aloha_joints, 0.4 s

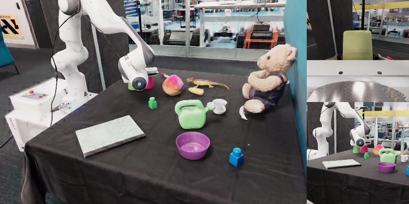R joints 6 13 -13 -133 57 75 71, 368 141 110, -51 86 -10, 86 51 0, 71. Camera 1005 -912 538, -42 78 -46, 90 44 -7
[0.109, 0.221, -0.228, -2.316, 0.992, 1.302, 1.231, 0.89]

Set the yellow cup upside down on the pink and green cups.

[0.107, 0.235, -0.227, -2.313, 0.990, 1.306, 1.222, 0.88]
